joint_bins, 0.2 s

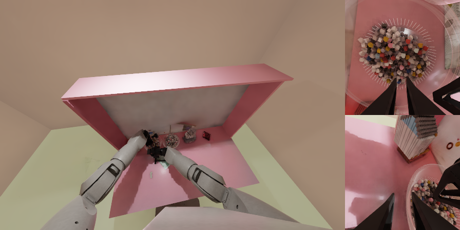R joints -27 8 60 29 15 16 21, 504 272 64, 20 79 -58, 95 -1 32, 31. L joints 27 28 -43 -51 -18 33 52, 585 286 65, 4 -10 -99, -87 -50 1, 17. Torso joints -30. Base. Camera 159 59 1003, 66 0 -75, 0 -100 0

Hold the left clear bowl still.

127 128 128 127 128 128 127 73 128 127 128 130 128 127 127 50 128 128 128 128
